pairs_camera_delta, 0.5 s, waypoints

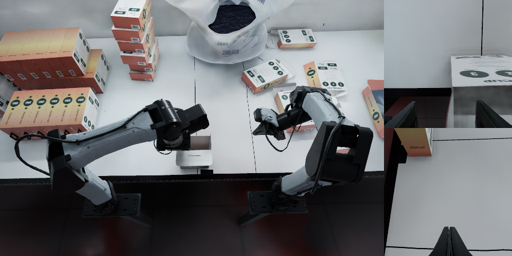R 242 18 805, -69 37 62, -2 -86 50, 2. L -57 53 729, -2 25 97, 100 -1 2, 50. Camera 851, -2 -49 -87

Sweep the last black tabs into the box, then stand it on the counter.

R: position x=+0 y=+0 z=+0 rotation rx=+0.1 ry=+0.0 rz=+0.0 grip=+1 | L: position x=-55 y=-35 z=-69 rotation rx=+11.8 ry=+11.1 rz=-6.4 grip=-1
